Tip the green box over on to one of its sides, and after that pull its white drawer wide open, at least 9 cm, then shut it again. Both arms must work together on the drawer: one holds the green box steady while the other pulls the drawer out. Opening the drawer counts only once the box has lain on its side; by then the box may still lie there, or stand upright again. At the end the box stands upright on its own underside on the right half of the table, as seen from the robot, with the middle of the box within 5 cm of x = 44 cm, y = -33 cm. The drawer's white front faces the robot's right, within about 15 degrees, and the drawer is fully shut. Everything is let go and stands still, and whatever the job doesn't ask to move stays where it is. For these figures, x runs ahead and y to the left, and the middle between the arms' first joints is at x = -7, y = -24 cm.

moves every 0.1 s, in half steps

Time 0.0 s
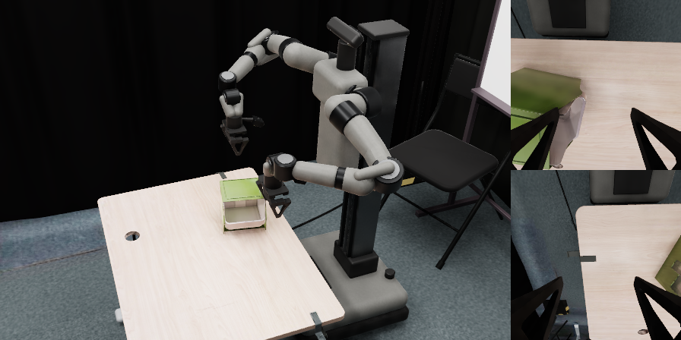C535 R481780691499600501532502405089e516706765 L513782604501600504535504406089e590724568

L479470498508488494460
L461442495517474490460
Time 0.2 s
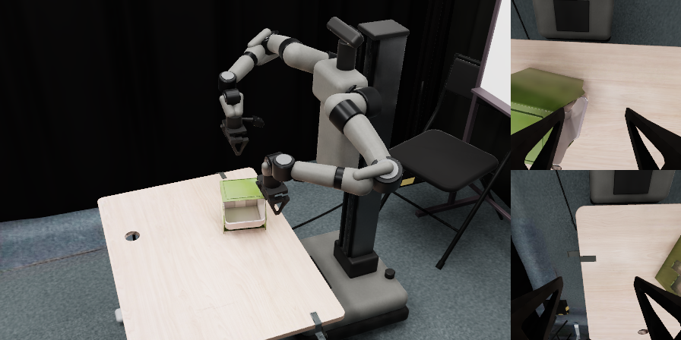C535 R481780691499600501532502405089e516706765 L513781605503600507537506407075e589724568

L444422487519468489461e460444489
L445422489519470489481e461440491
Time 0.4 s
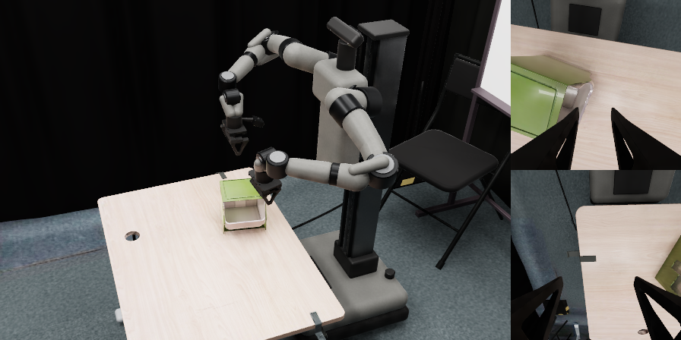C535 R481780691499600501532502405089e516706765 L507772604507598517550512414037e584718566

L464450492509480496500
L482478495501492502500
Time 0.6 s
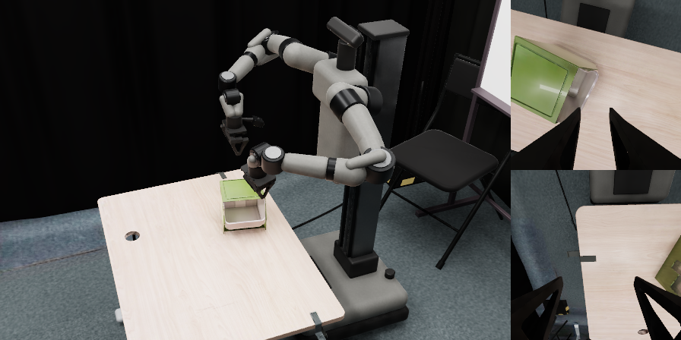C535 R481780691499600501532502405089e516706765 L503767603506598520555514417035e582715566

L503504503
L504506500
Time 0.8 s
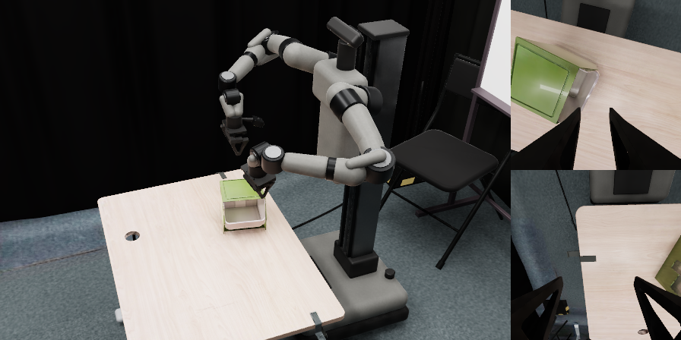C535 R481780691499600501532502405089e516706765 L503766603506598520555514417035e582715566

L503506501
L503506501
L502504499
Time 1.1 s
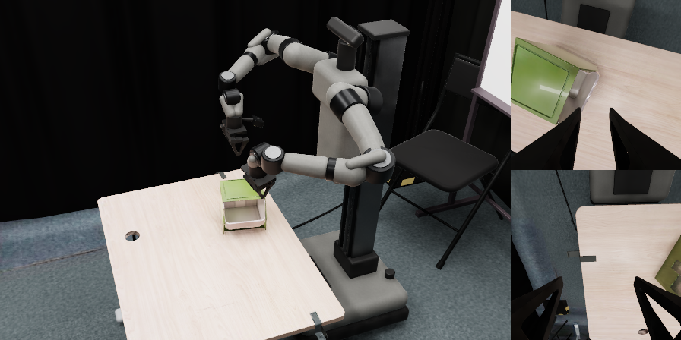C535 R481780691499600501532502405089e516706765 L503767603506598520555514417035e582715566

hold
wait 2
L495502502505494498500e498506501
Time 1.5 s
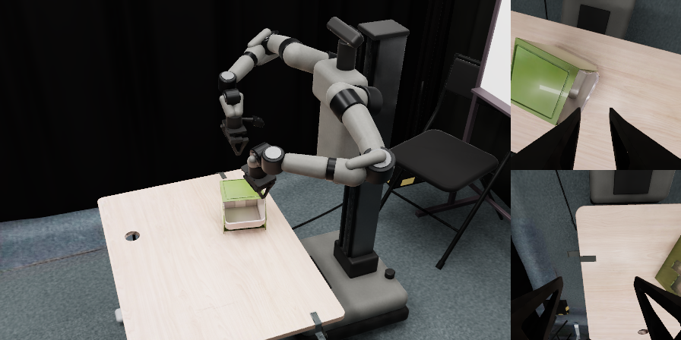C535 R481780691499600501532502405089e516706765 L503767603506598520555514418035e582715566

L475506509521474493500e493518503
L452512515542450486500e486536508
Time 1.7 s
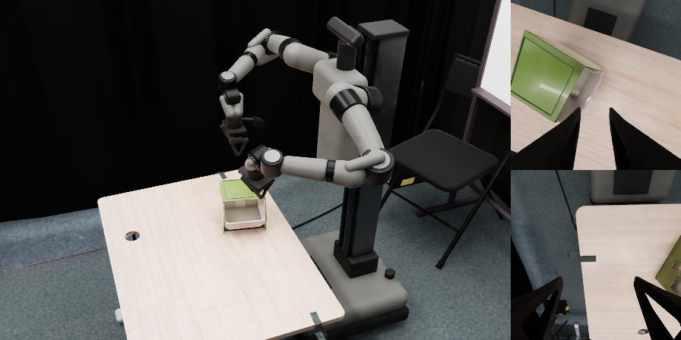C535 R481780691499600501532502405089e516706765 L500768604507595530566518427035e581717567

L431520517556430479500e481554513
L417528510565418474500e478564519
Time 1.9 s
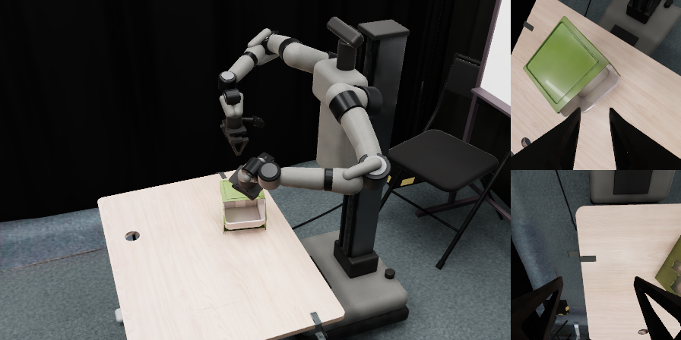C535 R481780691499600501532502405089e516706765 L493770605504586551584525452035e579722568

L412536499569414467500e475566522
L417546486565418465500e476562524
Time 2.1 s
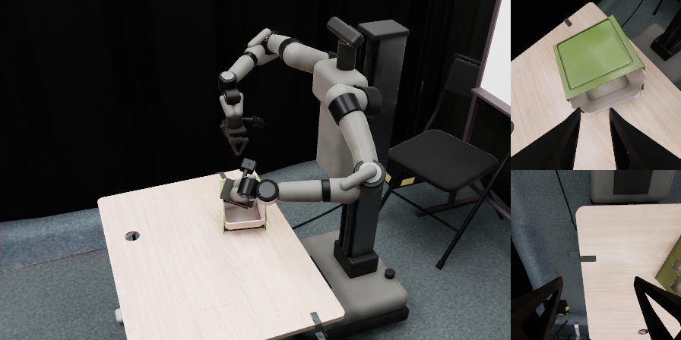C535 R481780691499600501532502405089e516706765 L484774604495572570597521486035e577728570

L432550484556428464500e478556525
L451546489544446470500e484544523
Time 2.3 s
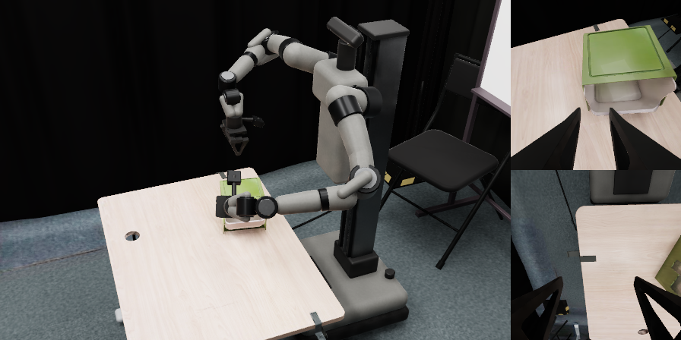C535 R481780691499600501532502405089e516706765 L478780602485559579599508513035e575733572

L472530495529468481500e489528516
L487508499513486494500e494510507
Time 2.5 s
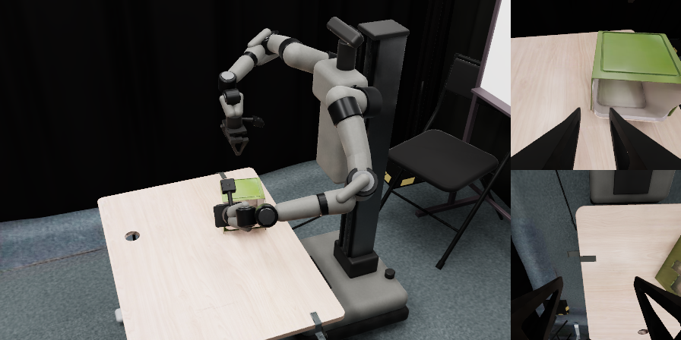C535 R481780691499600501532502405089e516706765 L477783601481554582598501522035e574736574

L494496501
L496494502
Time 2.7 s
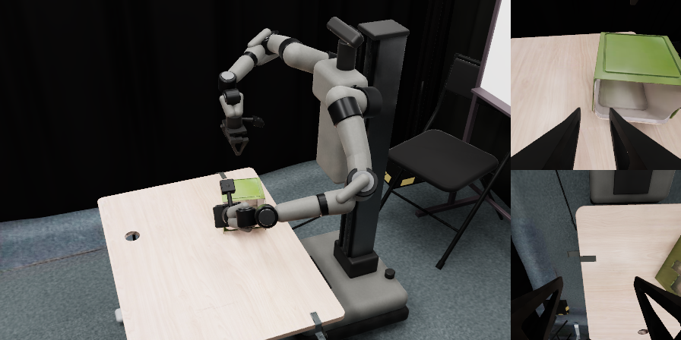C535 R481780691499600501532502405089e516706765 L476783601480553582597500523035e574736574

L496496502
L496496502
L498496501
L498496501
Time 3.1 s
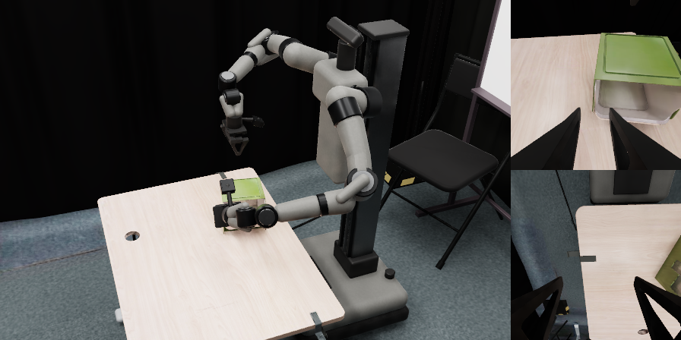C535 R481780691499600501532502405089e516706765 L476782601480553582597501523035e574736574

hold
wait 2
L497508508503504501500
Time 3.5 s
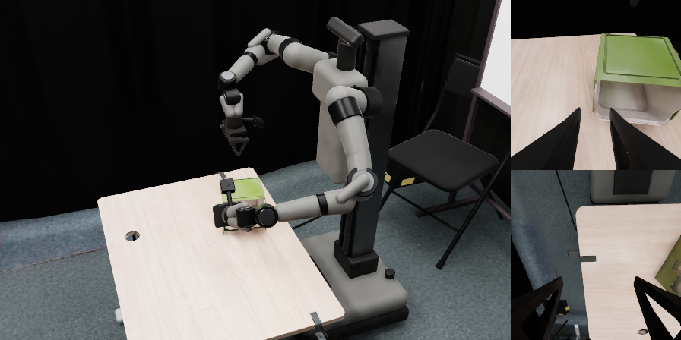C535 R481780691499600501532502405089e516706765 L476782601480553583597501523035e574736574

L497518512504508500500
L497524519507512501500
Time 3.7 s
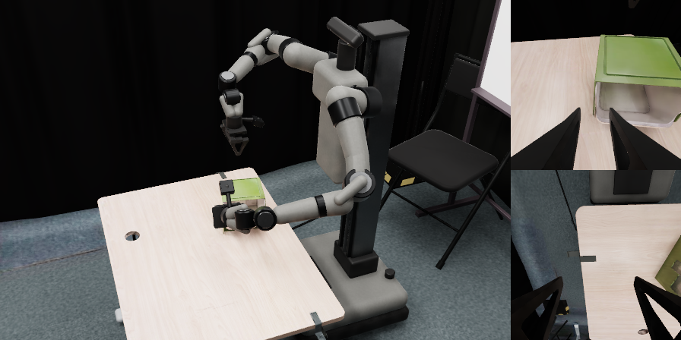C535 R481780691499600501532502405089e516706765 L475784603482550585598501521035e572738575

L497526519507514501500
L495520519505510502500
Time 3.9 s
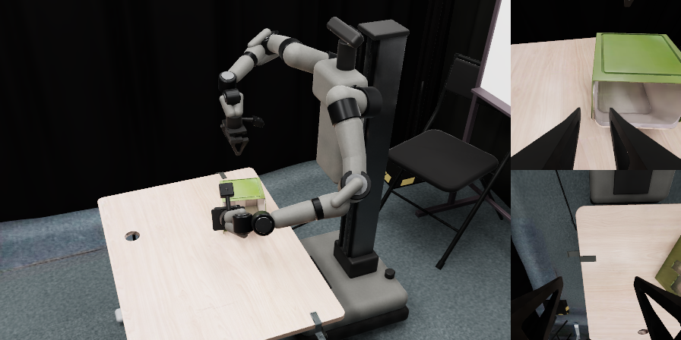C535 R481780691499600501532502405089e516706765 L475786604484548586598501518035e571740577

L494518522503508501500e475498507
L497516523502506499500e481490502
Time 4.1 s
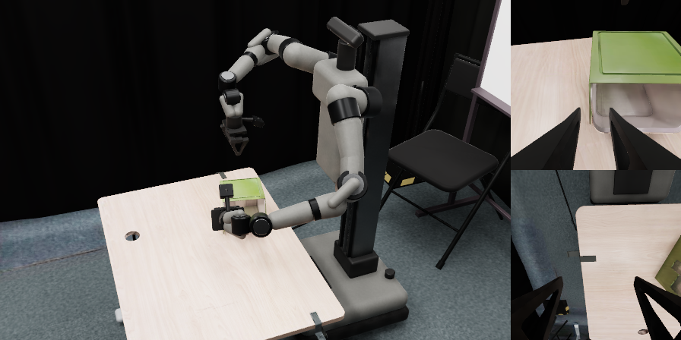C535 R481780691499600501532502405089e516706765 L476789608488547587599500514035e568741578

L494512520
L489504520
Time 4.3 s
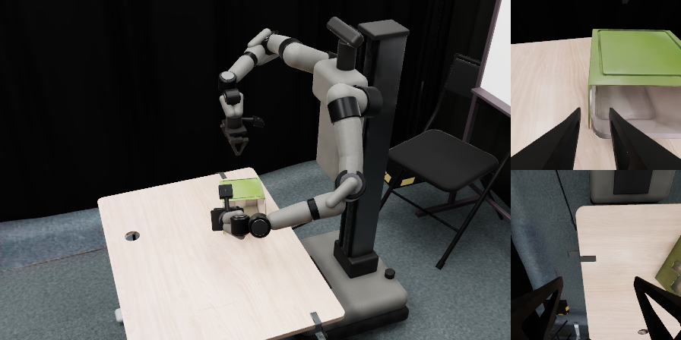C535 R481780691499600501532502405089e516706765 L475790609488546588599500514035e567741578

L493510523
L494512527
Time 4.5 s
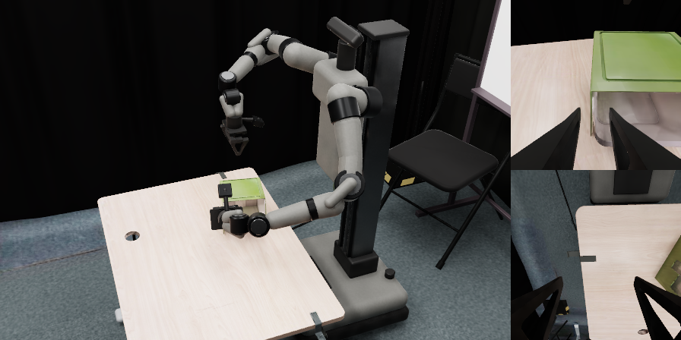C535 R481780691499600501532502405089e516706765 L474791611487546588599500514035e567741579

L494514527
L497516528e491498504
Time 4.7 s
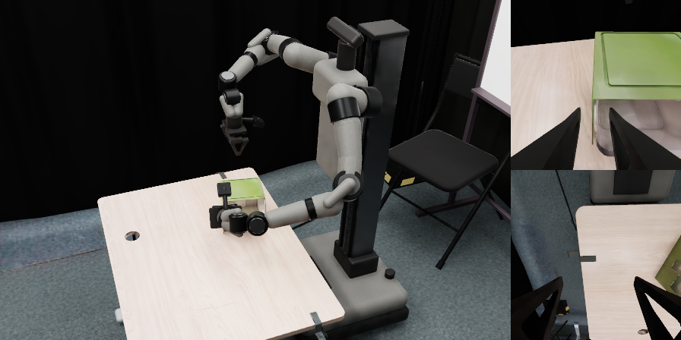C535 R481780691499600501532502405089e516706765 L473791613487546588599501514035e566741579

L499518527e493498503
L499510513498502501464
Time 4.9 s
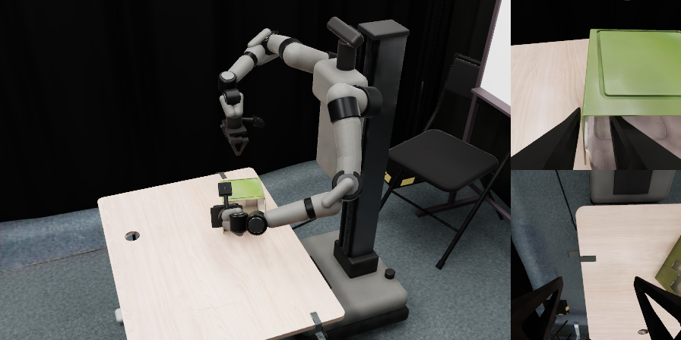C535 R481780691499600501532502405089e516706765 L474794618489546588599499513028e566742580

L494498496497500503464
L496498495498500501479
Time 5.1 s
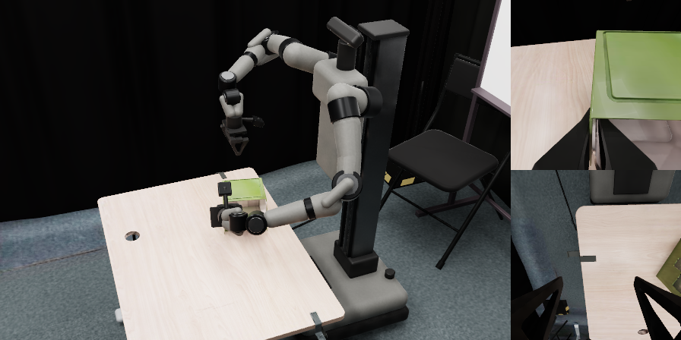C535 R481780691499600501532502405089e516706765 L474794618488546588599500514007e566742580

L498500496498500501493
L497500497498500501493
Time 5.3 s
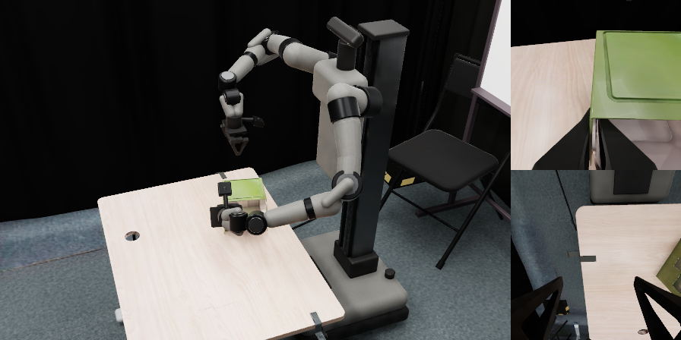C535 R481780691499600501532502405089e516706765 L474794618488546588599500514007e566742580

L498500495498500501493
L505488498498500510493
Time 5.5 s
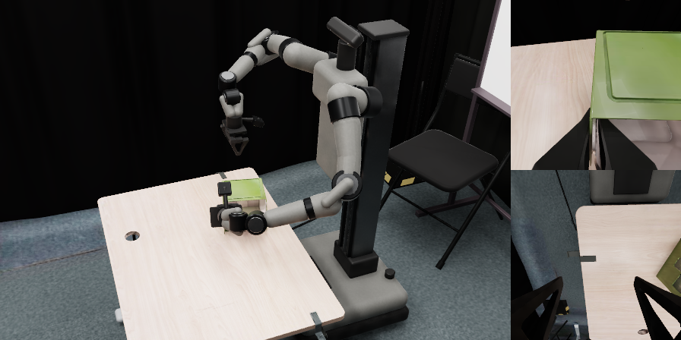C535 R481780691499600501532502405089e516706765 L474794618488546588599501514007e566741579

L513478499495500519493
L524464500494500531493
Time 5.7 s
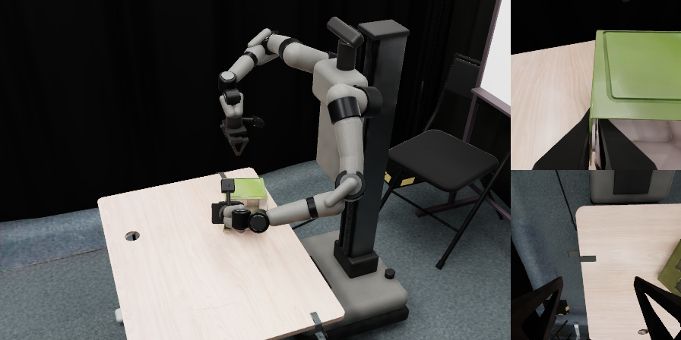C535 R481780691499600501532502405089e516706765 L475790618483547587599510513007e569740578

L533462501494500536493
L525480498496500521493
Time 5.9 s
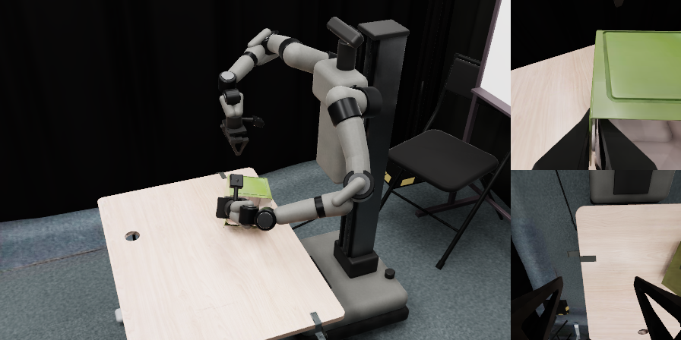C535 R481780691499600501532502405089e516706765 L477787618478546586597522513007e574739576

L512498497
L504502500
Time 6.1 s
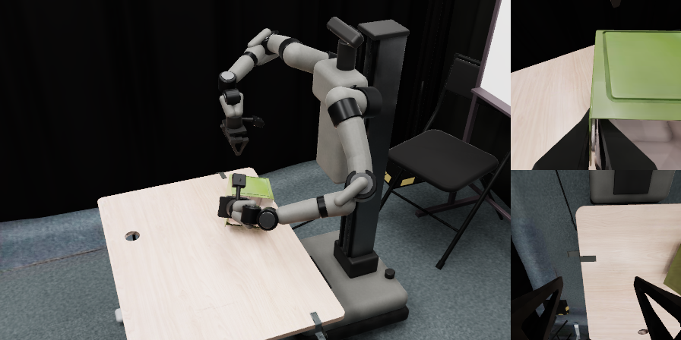C535 R481780691499600501532502405089e516706765 L478787618478546586596523513007e575738575

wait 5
R496502491494510496500 L498492496500498509493
R491504484489520490500 L494482492499498518493
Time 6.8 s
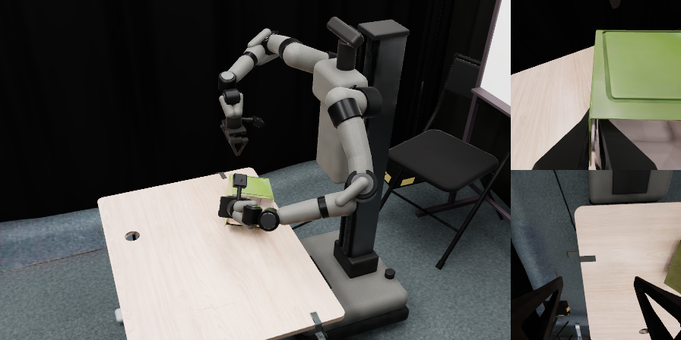C535 R481780690501600500529500404089e516706765 L478786617475545586596526514007e576739575

R489508481485524487500 L489472490496498521493
R488508477485524487500 L486468493496500521493
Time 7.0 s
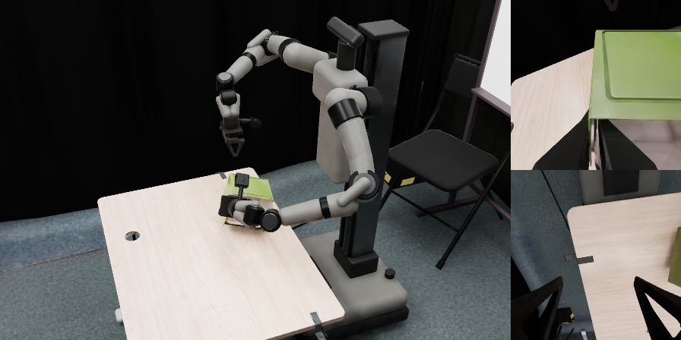C535 R480781689505600495521494402089e516707764 L477784616472544585593533514007e577739575

R491506474484524488494 L485466491498498525493
R487506475484526489494 L487468490498496525493
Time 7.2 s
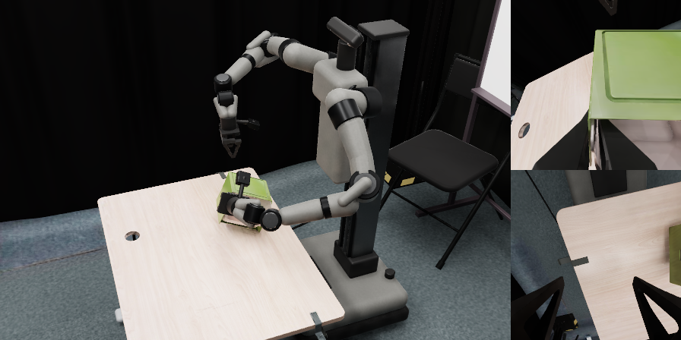C535 R479781687508599491514490402086e515708764 L476782615468543584591539514007e577738575

R488506477484526489494 L490470491495496524493
R488506479485526487500e497500497 L490470491496496526493
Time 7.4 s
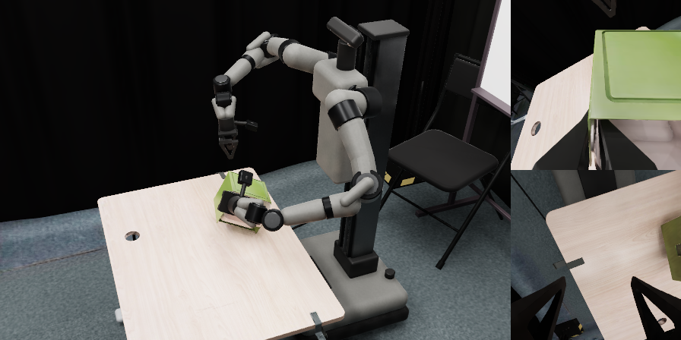C535 R478782685510598485505485401082e515709764 L475780614464542583587546515007e579738574

R488506479485524487500e496500495 L487468490495494528493
R488504477484524489500 L486470489496492530493
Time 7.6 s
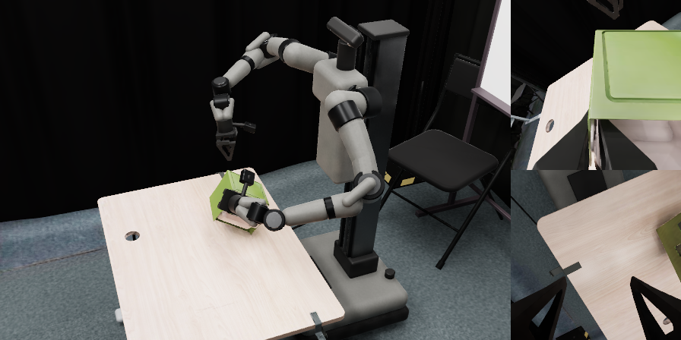C535 R477783682514597478493479402080e515709764 L474777612456539581581557516007e580739574

R484502474484524489495 L486472489495490533493
R488504477486524489495 L487474486493486534493
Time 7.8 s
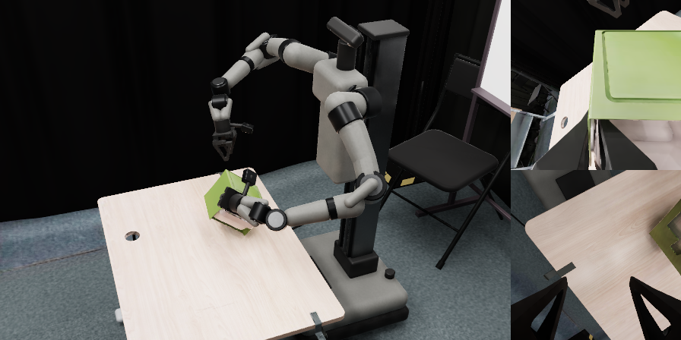C535 R476783680515595474487476404078e515710763 L473775610450537579575564517007e581740574

R488508477486526489495 L490478487491484535493
R489506476484526488500 L490480487491482535493
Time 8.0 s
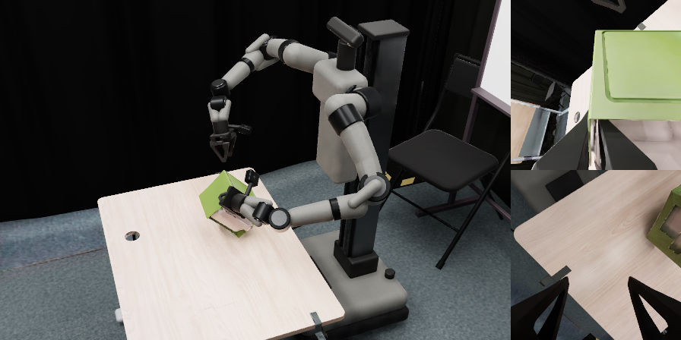C535 R474783678516593467476471407074e515711763 L471773608439532573563575519007e585741575

R488508479484526488500 L490484487492480532493
R487508480485524487500 L490488491491478530493
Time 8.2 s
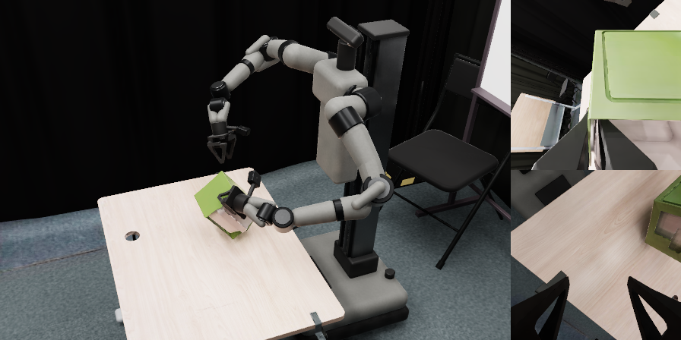C535 R473784676517590460466468411073e515712763 L471772606431528567553582520007e588744576

R488508479485524487495 L489492490488474527493
R488506477486526489495 L489492490488472527493
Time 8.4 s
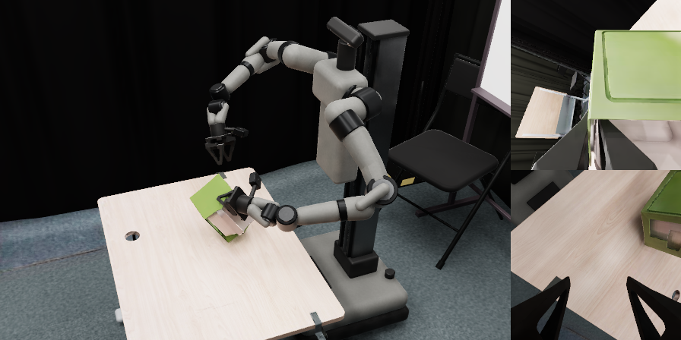C535 R472785674518587455458465416069e515714763 L470772605423525558544588520007e591747578

R486506478486526489495 L489492494490470526493
R486506478484526489500 L485494496491468524493
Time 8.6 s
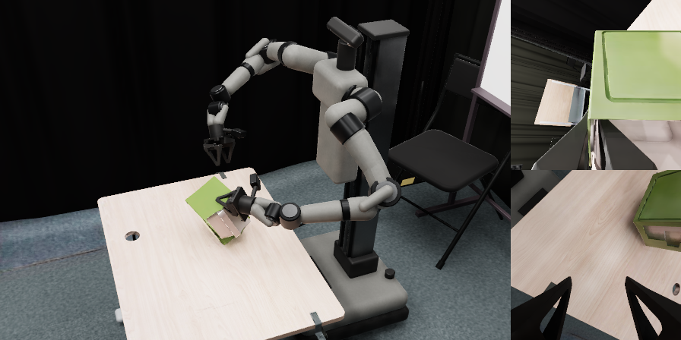C535 R471785672517585451452464420067e515714763 L469772603417522551536591520007e594749580

R487508480484526488500 L485492500490468522493
R488508479485524487500 L484490498489466520493
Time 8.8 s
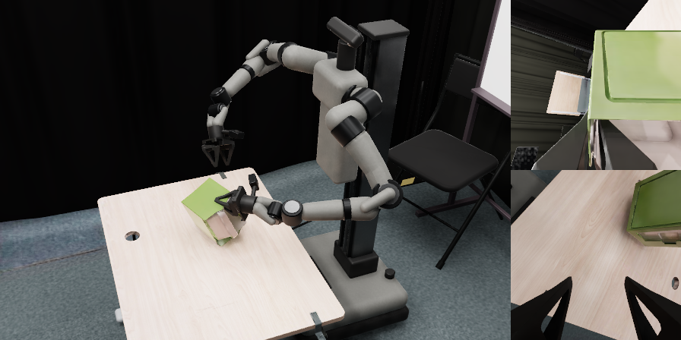C535 R470785670516582445443462427066e516716763 L468773603410518541528594520007e597753584

R487508480486524489495 L483492497488464518493
R488506477486526489495 L482494499488464518493
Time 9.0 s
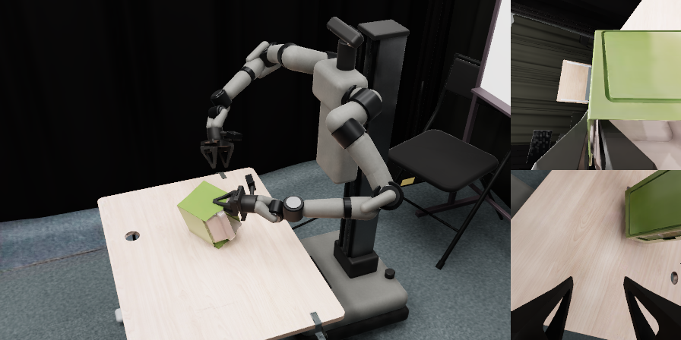C535 R469786668514578440436461434063e516718763 L466773602405515528520596518007e598757588

R487508480485526487495 L483494505489464516493
R488508479485524487500 L482492504490462513493
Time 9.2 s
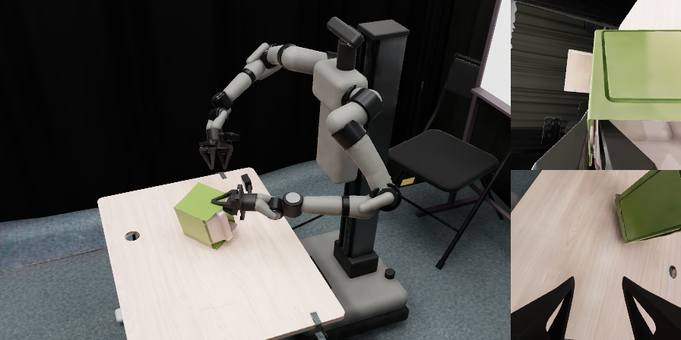C535 R467786665512574434428461443059e516720763 L464774603401511512513598514007e599762595

R487510480485526487500 L478492501490460511493
R487508480486526489500 L478492499490460511493
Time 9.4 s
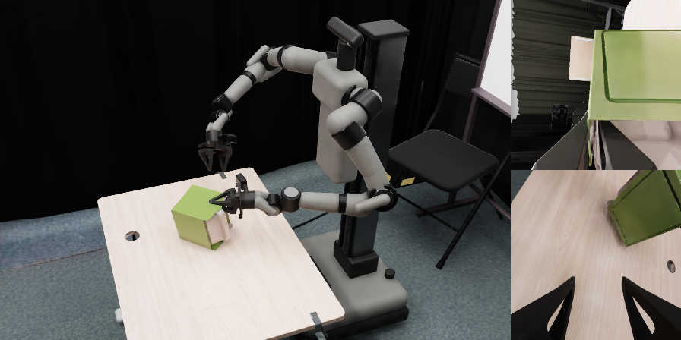C535 R466787663508570429421461452058e516721762 L463775603400509498508599511007e597766601

R487508480486526489495 L476494500489460509493
R489508481486524489495 L476494500491462509493
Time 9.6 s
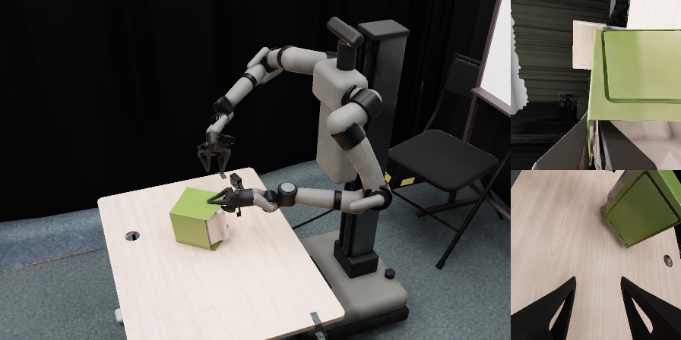C535 R464787661505566425416462461054e517723762 L461775604401506484505600508007e595770607

R494508487491514491500 L481490497496476506493
R496508491492512492500 L482490495495478504493
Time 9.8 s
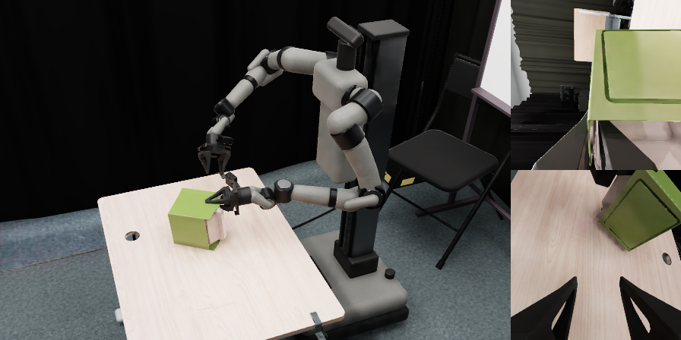C535 R464787660504564424414463465053e517725762 L460776604402505478503600508007e593771610

R491508491492516492500 L482494493493474503493
R493508488491518491500 L477492503495476504493
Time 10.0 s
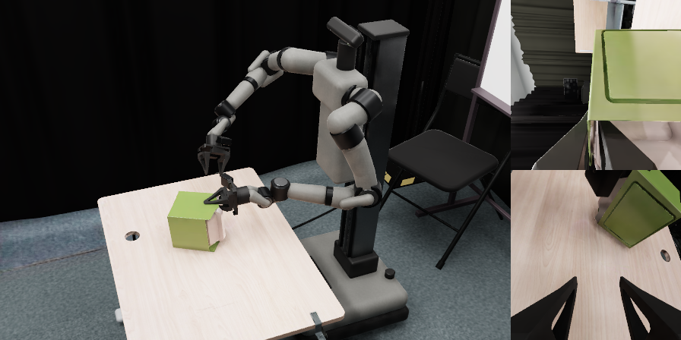C535 R463788659501562422412464470053e517726761 L459776603405504470503600505007e590773614

R496506491493510494500 L485490500497484503493
R496504491494510496495 L487492495497486503493
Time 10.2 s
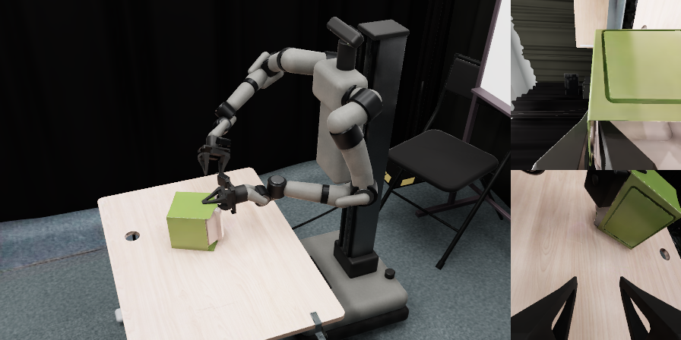C535 R463788658499560420410465475052e517727761 L457776604407503463502600504007e587774617

R492504492493514494495 L486494498496484502493
R493506490492514492500 L484494498496482502493
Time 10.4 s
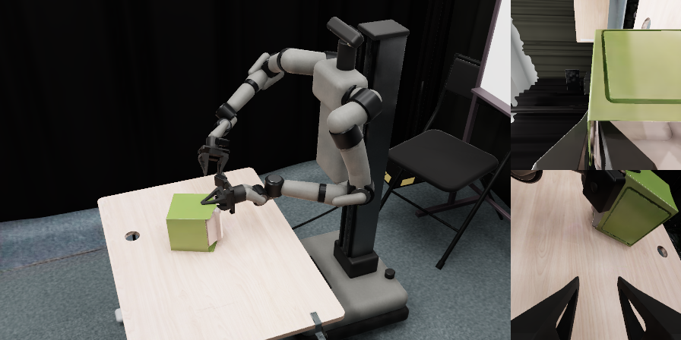C535 R462788657497558419408467480048e518728761 L456777603409502458501600502007e584774619

R495506489493512494500 L485494500497484503493
R493504490493512494500 L488496499499488503493
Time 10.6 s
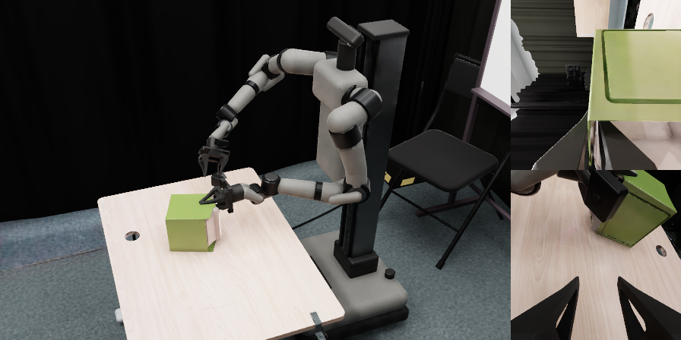C535 R462788656495556418407468484048e518729760 L455777604411501454501600501007e582775622

R492504492495512493500 L493498499499490503493
R492506492495512493500 L495498498498492501493
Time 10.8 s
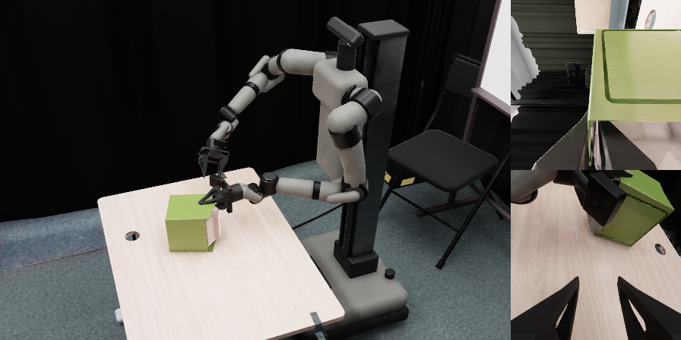C535 R461789655493555417406469487048e518731760 L455777604412501452500600501007e581775623

R492506492493512494500 L495500498500492500493
R493506494494512496500 L495502498500494500493
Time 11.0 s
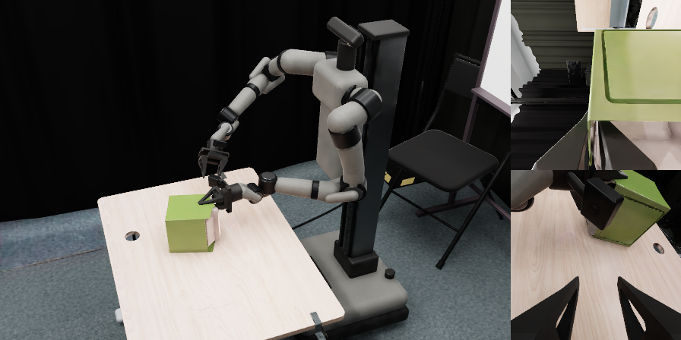C535 R461789654491553416405471491048e518732760 L454777603413500450500600500007e580775624

R493508494496512495496 L495504498
R495506493495512493500 L497506499
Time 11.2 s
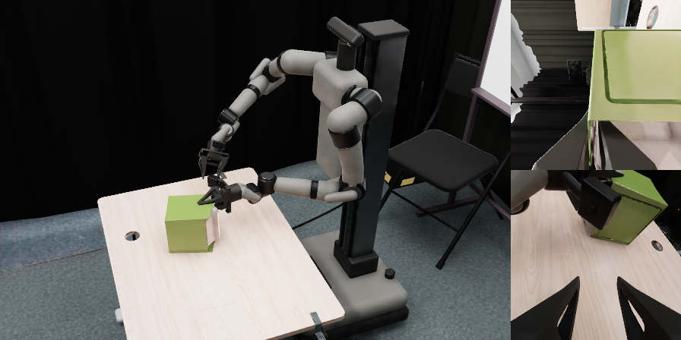C535 R460789653489552415404472495045e519733759 L454777604414500450500600500007e579775624

R494502492493512494500 L497508499
R494504492493512494500 L499510498
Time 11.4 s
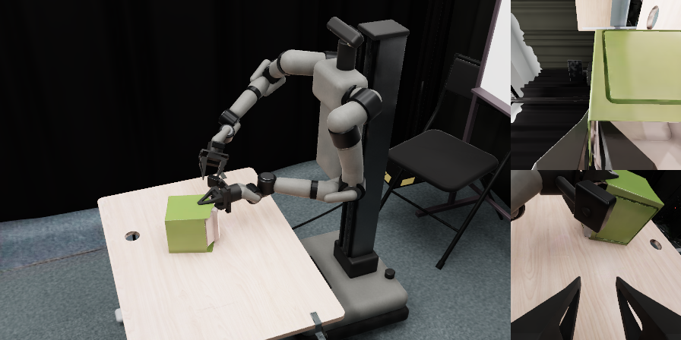C535 R460790652487550415403474499044e519734759 L454778604414499450500600499007e579775624

R494504492496510495500 L499510498
R496504495498506496500 L499508498
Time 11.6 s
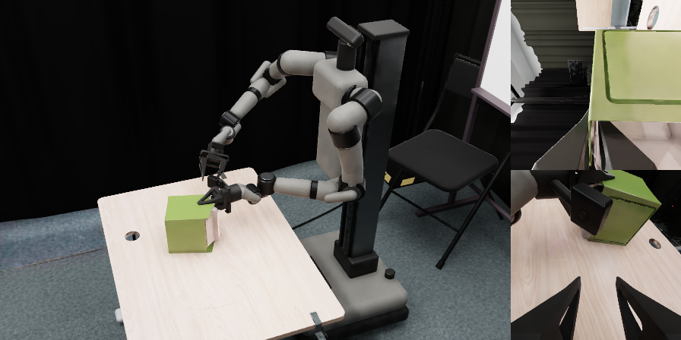C535 R460790652486550414403475502044e519735758 L454778604414499450499600499007e579775624

R496502500 L499508498
R496502502 L498508496
